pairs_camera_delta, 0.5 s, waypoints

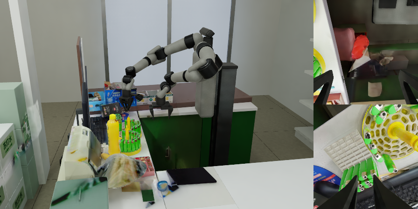R -191 31 1900, 0 94 33, -32 32 -89, 20. L 27 79 1757, 3 94 34, 99 -7 10, 89. Camera 830, 0 -94 -34

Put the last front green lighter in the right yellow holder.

R: position x=-4 y=-5 z=+1 rotation rx=+0.4 ry=+0.2 rz=-0.2 grip=+1
